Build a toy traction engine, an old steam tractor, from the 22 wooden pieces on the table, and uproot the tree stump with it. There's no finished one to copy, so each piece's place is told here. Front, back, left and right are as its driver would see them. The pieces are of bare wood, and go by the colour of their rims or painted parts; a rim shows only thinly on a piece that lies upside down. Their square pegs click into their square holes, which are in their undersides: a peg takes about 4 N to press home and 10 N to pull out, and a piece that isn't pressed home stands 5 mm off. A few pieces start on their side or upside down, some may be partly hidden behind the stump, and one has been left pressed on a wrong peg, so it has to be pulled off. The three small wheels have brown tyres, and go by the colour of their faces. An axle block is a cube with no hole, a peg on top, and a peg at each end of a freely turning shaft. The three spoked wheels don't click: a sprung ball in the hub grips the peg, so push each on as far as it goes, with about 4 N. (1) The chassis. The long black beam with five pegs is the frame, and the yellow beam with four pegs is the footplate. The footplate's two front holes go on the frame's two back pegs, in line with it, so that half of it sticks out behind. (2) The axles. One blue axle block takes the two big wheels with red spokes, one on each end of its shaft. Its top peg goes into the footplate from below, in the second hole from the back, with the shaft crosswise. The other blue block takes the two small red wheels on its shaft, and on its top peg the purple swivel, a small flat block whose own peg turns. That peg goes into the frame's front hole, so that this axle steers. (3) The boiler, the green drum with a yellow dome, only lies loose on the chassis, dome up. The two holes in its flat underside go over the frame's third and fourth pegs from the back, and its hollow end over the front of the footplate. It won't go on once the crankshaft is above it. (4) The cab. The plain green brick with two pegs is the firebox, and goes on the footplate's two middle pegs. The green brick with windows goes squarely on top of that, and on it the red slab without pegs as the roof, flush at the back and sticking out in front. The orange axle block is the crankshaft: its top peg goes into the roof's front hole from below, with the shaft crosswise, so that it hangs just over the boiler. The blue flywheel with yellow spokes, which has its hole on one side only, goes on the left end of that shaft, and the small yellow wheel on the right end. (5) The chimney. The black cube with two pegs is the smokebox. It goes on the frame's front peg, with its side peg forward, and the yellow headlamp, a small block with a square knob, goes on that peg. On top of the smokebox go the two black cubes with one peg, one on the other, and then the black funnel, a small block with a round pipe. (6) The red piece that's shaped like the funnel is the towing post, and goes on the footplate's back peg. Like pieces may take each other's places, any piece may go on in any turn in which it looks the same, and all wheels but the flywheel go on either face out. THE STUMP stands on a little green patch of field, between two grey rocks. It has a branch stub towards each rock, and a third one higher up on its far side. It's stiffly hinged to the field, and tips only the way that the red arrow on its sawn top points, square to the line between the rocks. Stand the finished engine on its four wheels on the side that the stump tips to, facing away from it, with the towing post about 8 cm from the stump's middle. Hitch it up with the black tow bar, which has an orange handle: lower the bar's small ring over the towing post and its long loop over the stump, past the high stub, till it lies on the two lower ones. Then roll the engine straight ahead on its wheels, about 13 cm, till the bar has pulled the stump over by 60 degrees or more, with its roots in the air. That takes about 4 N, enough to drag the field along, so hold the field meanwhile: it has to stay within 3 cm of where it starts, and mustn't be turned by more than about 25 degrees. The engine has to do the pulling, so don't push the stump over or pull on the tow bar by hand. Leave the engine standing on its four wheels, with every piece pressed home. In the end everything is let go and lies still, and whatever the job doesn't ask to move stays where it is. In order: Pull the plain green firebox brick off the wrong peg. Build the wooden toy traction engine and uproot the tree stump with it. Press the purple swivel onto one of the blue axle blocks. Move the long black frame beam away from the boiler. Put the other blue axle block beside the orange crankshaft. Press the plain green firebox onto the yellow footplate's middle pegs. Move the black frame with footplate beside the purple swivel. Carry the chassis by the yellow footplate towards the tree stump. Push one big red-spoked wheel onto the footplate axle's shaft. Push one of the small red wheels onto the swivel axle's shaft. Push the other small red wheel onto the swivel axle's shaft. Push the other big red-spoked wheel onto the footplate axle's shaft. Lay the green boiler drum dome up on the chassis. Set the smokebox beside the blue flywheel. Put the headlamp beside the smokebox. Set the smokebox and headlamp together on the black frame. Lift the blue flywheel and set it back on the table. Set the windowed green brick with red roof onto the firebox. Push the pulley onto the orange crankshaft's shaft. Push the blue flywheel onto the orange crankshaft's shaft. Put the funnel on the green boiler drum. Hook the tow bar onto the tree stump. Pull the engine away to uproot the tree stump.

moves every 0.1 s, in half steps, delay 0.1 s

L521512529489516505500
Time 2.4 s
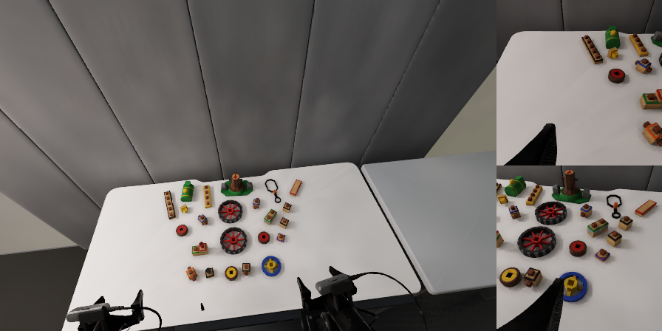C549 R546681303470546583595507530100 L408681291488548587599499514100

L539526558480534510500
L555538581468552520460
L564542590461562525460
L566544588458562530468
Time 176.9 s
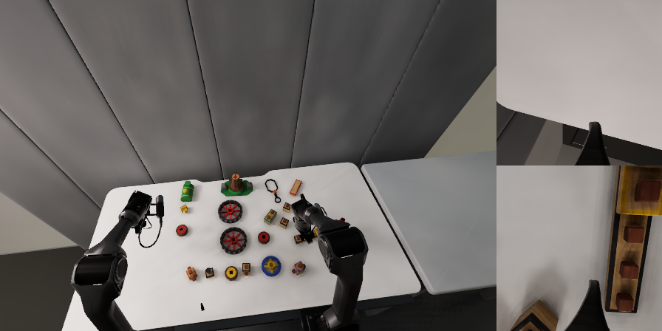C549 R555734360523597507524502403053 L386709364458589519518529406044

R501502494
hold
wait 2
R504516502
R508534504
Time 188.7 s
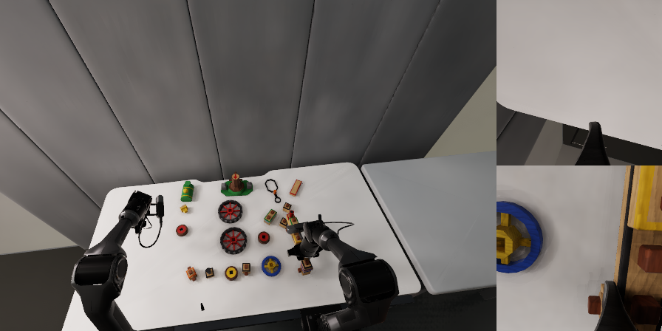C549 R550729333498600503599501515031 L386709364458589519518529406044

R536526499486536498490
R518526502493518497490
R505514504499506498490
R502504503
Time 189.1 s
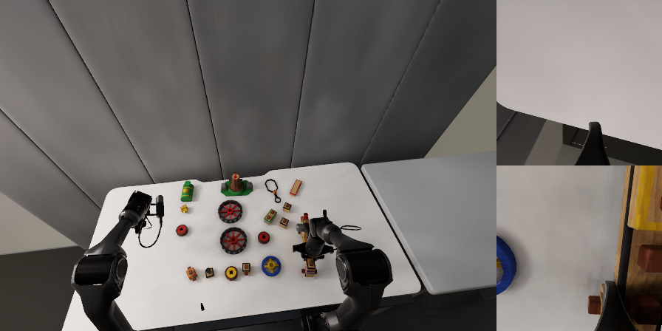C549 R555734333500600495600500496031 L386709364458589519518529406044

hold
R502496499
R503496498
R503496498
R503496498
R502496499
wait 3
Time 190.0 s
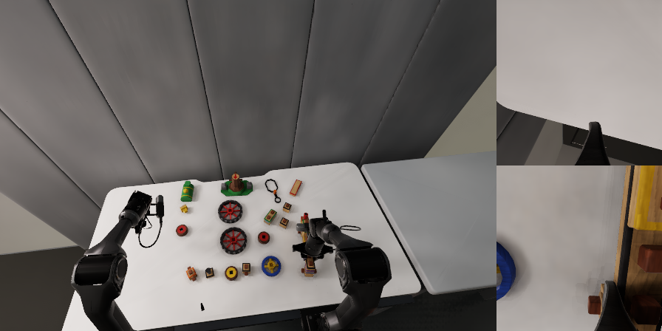C549 R555734334500600495600500495031 L386709364458589519518529406044

R503504500
R503508500
R503512500500498500490
R503516500
R501514502
R501512502
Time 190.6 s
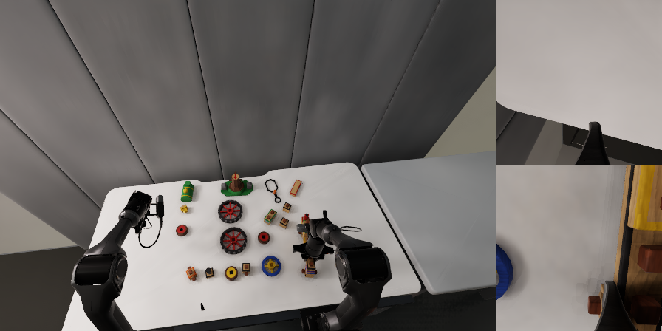C549 R556735333500600495600500494031 L386709364458589519518529406044

R500510500
R500508500
R500508500
R500508500
R500506500500496500515
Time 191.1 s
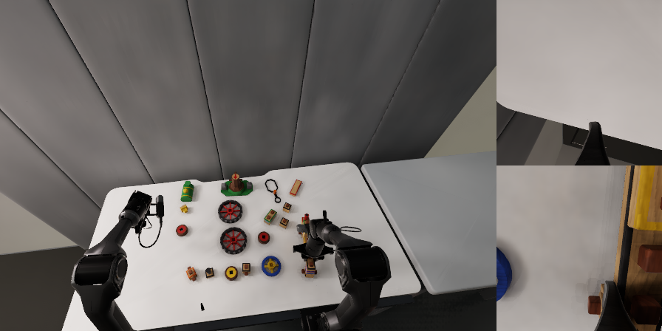C549 R556736333500600495600500494031 L386709364458589519518529406044

R500504500500496500515
R500502500500498500513
R500502497
R500502497
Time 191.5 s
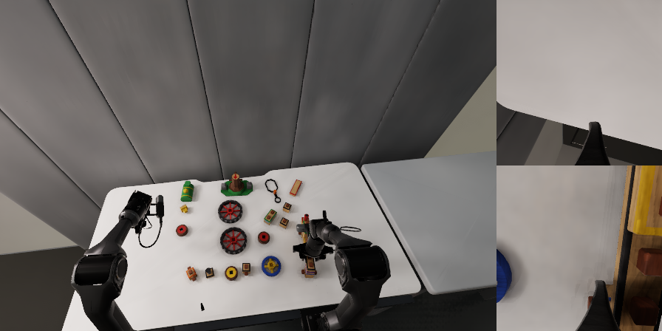C549 R556736334500600496600500495045 L386709364458589519518529406044

R500502497
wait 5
R500482500
R500462500
R500454503
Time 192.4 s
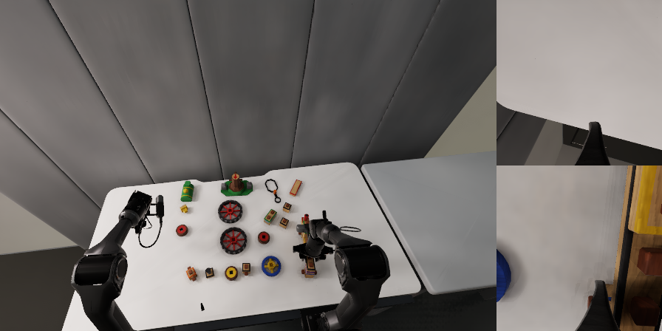C549 R556736333500600495600500495045 L386709364458589519518529406044

R500448507
R500460507
R500470507
R499480508503500500508
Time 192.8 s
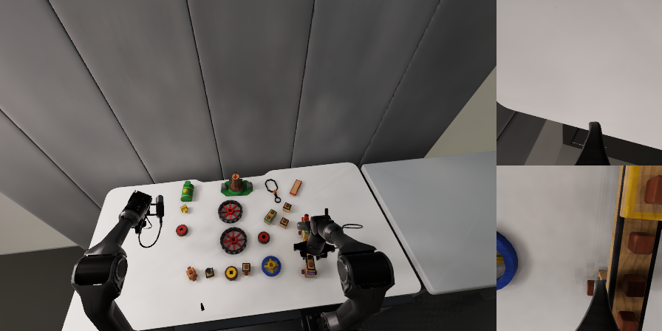C549 R556730333500600494600500495045 L386709364458589519518529406044

R499484513506500501508
R500484520520500503500
R500484527535498504500
R500484532549498510500
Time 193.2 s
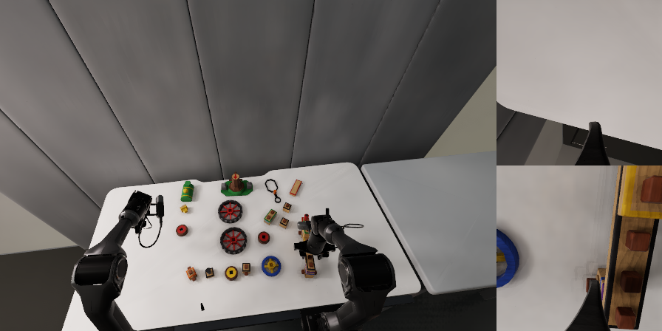C549 R556729333500600497600500496052 L386709364458589519518529406044

R500486534555498512500
R499486533555498512500
R496486532555500512500
R498486531553500509500
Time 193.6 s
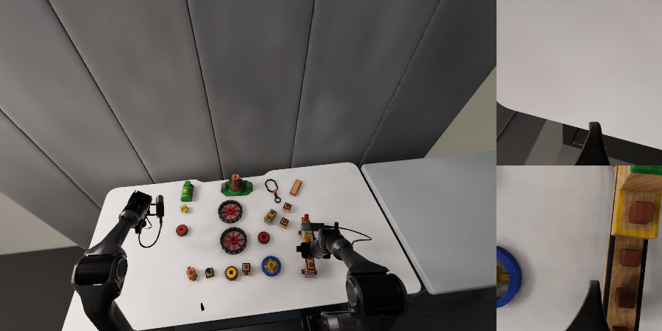C549 R556729337494597523600506499052 L386709364458589519518529406044

R499486530552502504500
R501484529549504500500
R501484526544506496500
R500480527540508491500
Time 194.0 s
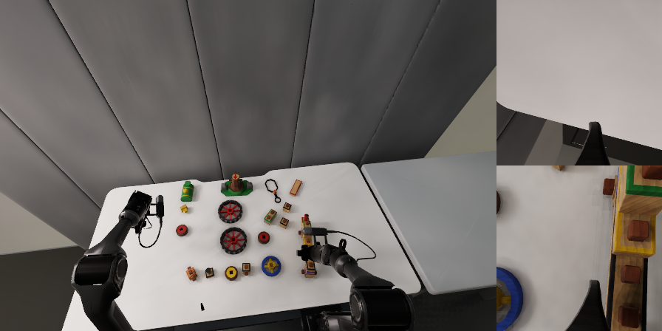C549 R556729339492588546600509501052 L386709364458589519518529406044

R500478527538510488500
R503474528532512487500
R505474528525512487500
R507480520516510491500
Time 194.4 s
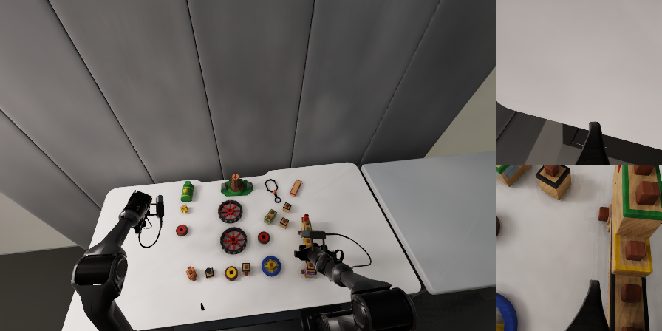C549 R556727342499579561600503499052 L386709364458589519518529406044

R505486511509506496500
R503492505504504499500
R501494502
R500494503
